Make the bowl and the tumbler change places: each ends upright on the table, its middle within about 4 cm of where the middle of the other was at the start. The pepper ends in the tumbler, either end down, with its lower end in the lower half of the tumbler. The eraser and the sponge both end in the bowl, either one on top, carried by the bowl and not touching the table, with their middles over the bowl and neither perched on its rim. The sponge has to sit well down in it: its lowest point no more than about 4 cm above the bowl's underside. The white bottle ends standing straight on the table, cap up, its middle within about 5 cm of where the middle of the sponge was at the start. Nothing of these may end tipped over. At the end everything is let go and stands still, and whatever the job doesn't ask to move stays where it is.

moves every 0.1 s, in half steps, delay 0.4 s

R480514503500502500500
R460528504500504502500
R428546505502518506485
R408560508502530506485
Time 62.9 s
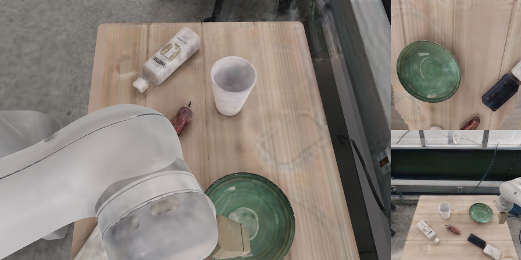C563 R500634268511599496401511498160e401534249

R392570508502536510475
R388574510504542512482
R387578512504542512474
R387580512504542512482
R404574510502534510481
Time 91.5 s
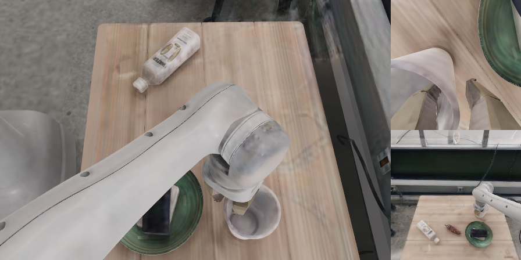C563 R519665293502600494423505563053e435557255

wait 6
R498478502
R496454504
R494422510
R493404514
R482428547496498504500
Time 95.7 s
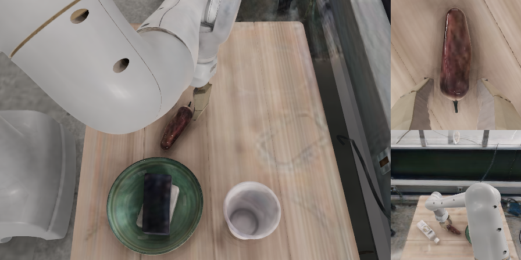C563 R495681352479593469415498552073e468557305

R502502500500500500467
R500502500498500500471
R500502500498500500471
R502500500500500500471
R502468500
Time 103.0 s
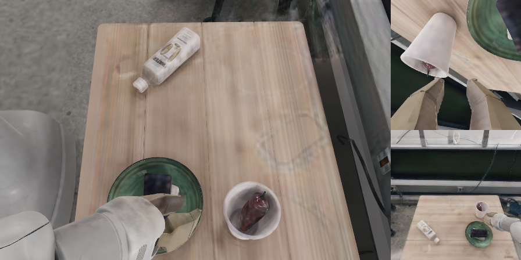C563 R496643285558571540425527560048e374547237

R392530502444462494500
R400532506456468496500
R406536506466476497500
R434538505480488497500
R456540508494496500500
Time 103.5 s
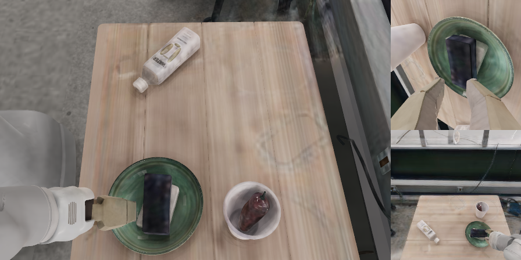C563 R468653287552583519415551509047e364531247

R480526507
R490510502
hold
hold
hold
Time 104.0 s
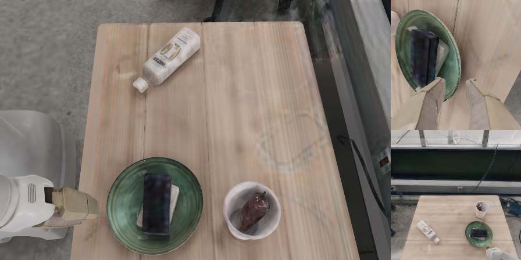C563 R451662289552585508417553485046e356534247

R514526505
R532552509
R543564520
R541564518
R530550511
R518534509
R510516502500500500460
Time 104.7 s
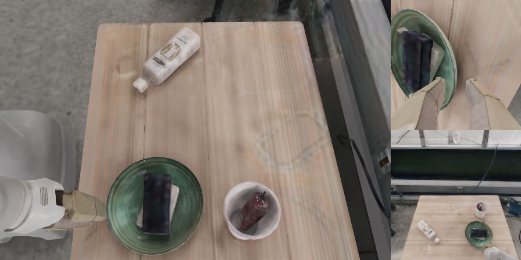C563 R454669289552585508416553485046e361542240

R504506502500500500460
R502500498500500500469
R502500498500500500489
R502500500500500500494
R502500500500500500494
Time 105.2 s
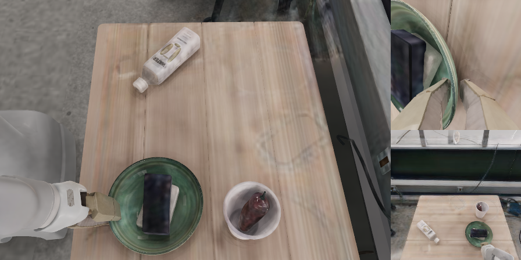C563 R459677292552585509417553485022e370555233

R500500500500500500494
R500480500
R500460500
R504440498
R506432500
R506456498
R506480500e488492508
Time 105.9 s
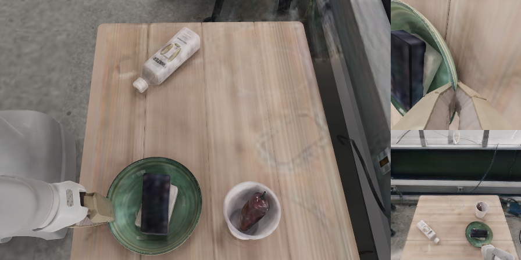C563 R459676291551585509416552486008e369553234

R502494502e492506498
R506494502
R506494502
R506494504
R504494502
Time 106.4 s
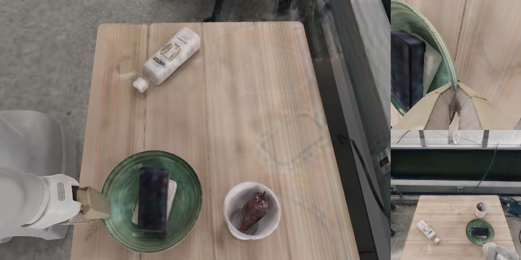C563 R459667291551585508416552484008e366543240

R502498500
hold
hold
hold
R499498522
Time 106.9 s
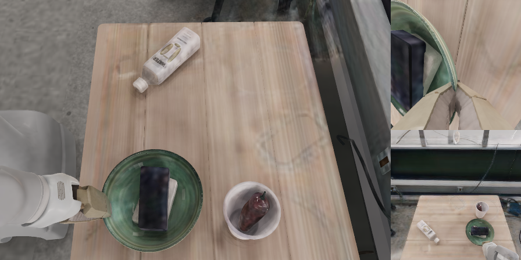C563 R459667291552585509416553485008e366544239

R498498546
R495500588502502500494
R496502612502504500494
R505500636502504500494
R511500641500506500494
R526498647502504500494
R536498646502504500494
R557498636502504500494
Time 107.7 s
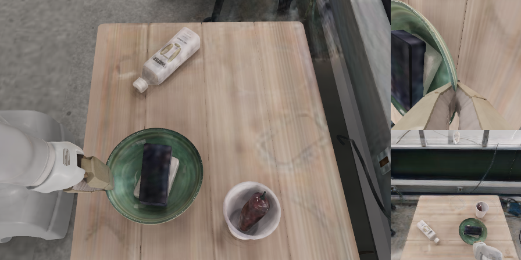C563 R460666307552585505415552490008e378552237

R569498629502504500494
R586500607500508500494
R594504594500508500494
R603508574500508500494e594488594
R606512562500508500494e577478587
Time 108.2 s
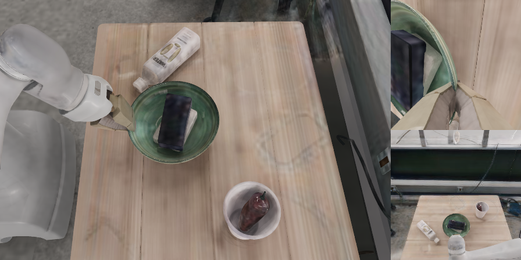C563 R470665339553585500415553499008e424571247

R588524541496506498494
R565546533
R527556515
R508546504e521506523
R500532498e513492517
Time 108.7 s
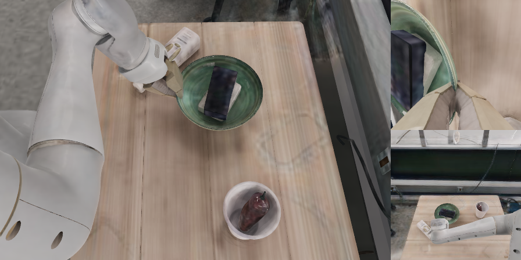C563 R496666359552585496415553507008e451575268

R500518498
R500508498498500500538
R498504498498500500538
R496504498500500500527
R496504498500500500508
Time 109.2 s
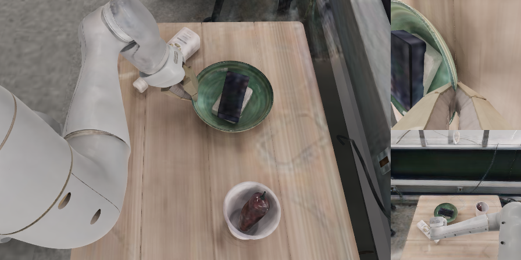C563 R503677362552585495415552507008e458578275

R494504496
R494506496
R496506496
R496504498
R496504498
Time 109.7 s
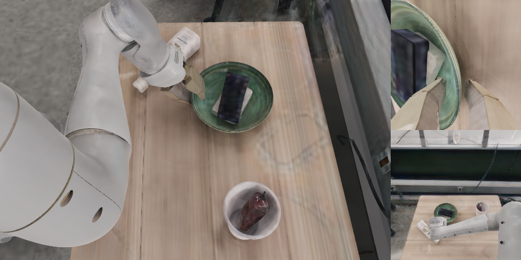C563 R503676362553585496416553508043e459578275

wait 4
R488480500
R474460501
R460428508504506504507
R447412512510514510507e470428497
R451418534519530523522e480438509
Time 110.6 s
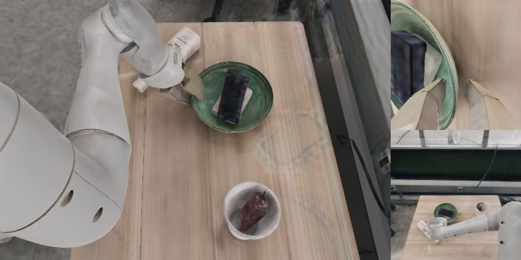C563 R502677362552585495415552507043e458577275

R460432552525542531519
R463456575531544535527
R461474585531544537519e519500533
R459494584529544537526e525500539
R465500583527542533518
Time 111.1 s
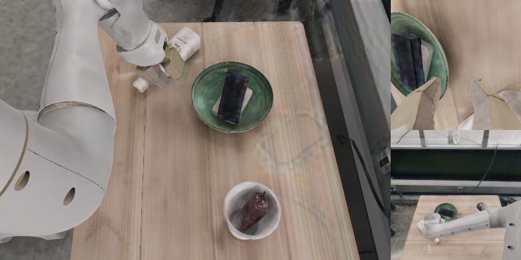C563 R490661365539592495412538526062e454568276

R478526553517526523512
R489542528510512512505e516522511
R498530508504504504500e506502506
R502508500
R502496502
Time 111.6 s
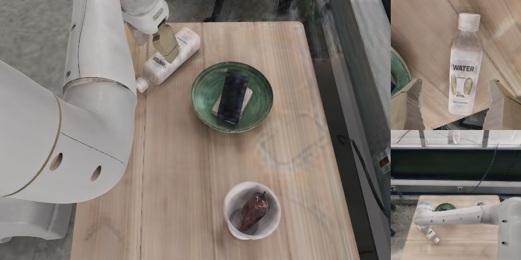C563 R480659383509599510424500565100e459570282

R502496502
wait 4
R500526502
R500554502
R496568498
R496564498
R498548500
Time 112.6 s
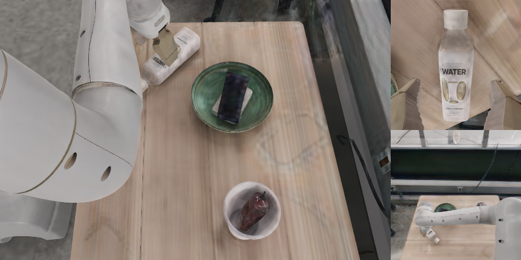C563 R480664386506599513426496567104e461574283

R496534500
R498518500500502500460
R498508498500500500460
R498502498500500500460
R498502498500500500460
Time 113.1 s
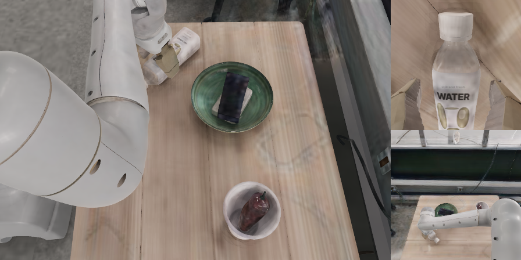C563 R480677386506599513426496567104e463580284

R500502498500500500470
R500502498500500500471
R500502498500500500471
hold
R500482498
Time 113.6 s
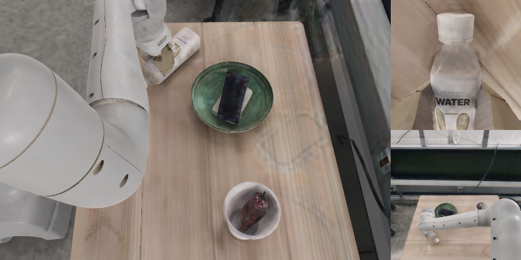C563 R480678386506599513426495567060e464581284

R500462500
R502432502
R502414502
R506416502e480438499
R506426504e482440501
R508456502
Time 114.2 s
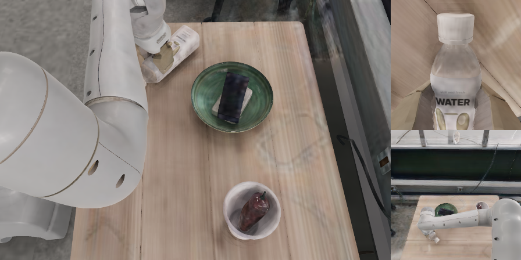C563 R479674385505599513426495567060e463578284

R506482504
R502496502
R502496502
R502496502
R500496502
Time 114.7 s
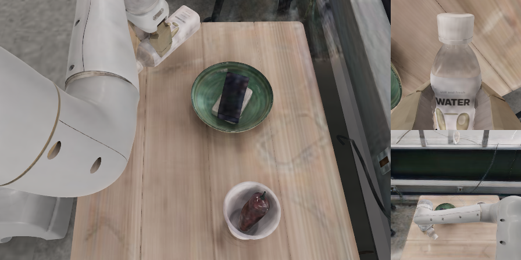C563 R479659385506599513426496567060e458568283

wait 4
R495490476498500502490
R490482452
R483472411484496505490
R475464383471492513490e451428472
R473456369455488518490e464412505
R476456357441486522490
R475460365439484526490
R473468367441482528490e496414562
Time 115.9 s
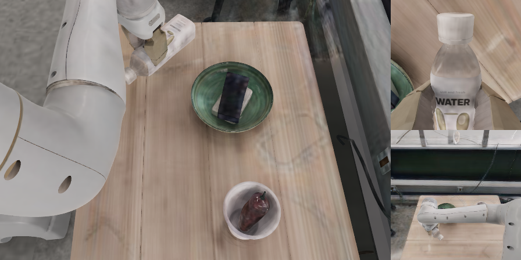C563 R476655373500600505424497565060e454562278

R473474365439482528490e491384590
R479468359437482522490
R477476359437480524490
R475482359437480526490e520450615
R475484361437480526490
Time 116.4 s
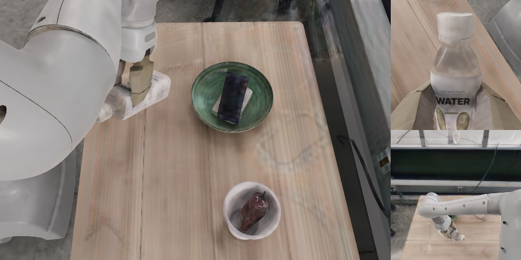C563 R466647337479587455415507552059e450544286

R475486363437480528490
R471500367445484526490e552534592
R473510373455486520490e553550572
R480528401471492513490
R483544431486496507490
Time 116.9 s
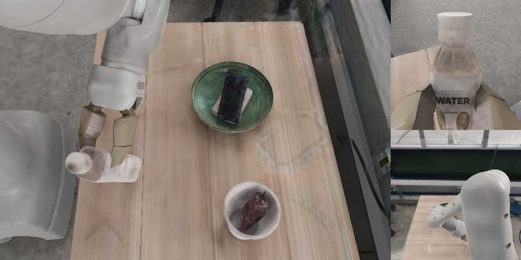C563 R459643299475543413406510532059e454530311

R489542462494500504490e532542551
R493532482e524528565
R502514498
R500502496
R498498496
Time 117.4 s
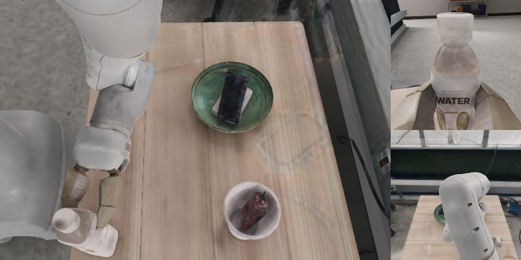C563 R453649275479515403403505522059e465541325

R498498496
R498498496
R498498496
hold
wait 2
R500506500
